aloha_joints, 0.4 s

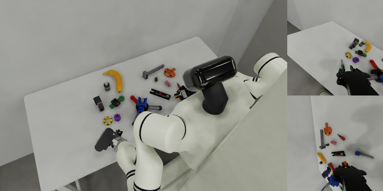R joints -6 88 -129 -106 50 27 92, 291 -128 77, 53 51 -68, -76 -8 -65, 11. L joints 37 -99 126 118 6 -37 -66, 244 284 76, 64 3 -77, 44 -84 33, 28. Camera -176 348 1035, 48 -27 -83, -49 -87 0
[0.640, -1.727, 2.196, 2.055, 0.113, -0.641, -1.156, 0.46, -0.106, 1.544, -2.247, -1.854, 0.881, 0.471, 1.605, 0.17]

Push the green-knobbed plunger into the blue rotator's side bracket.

[0.700, -1.852, 2.187, 1.908, 0.181, -0.514, -1.182, 0.45, -0.040, 1.521, -2.236, -1.916, 0.755, 0.558, 1.559, 0.00]
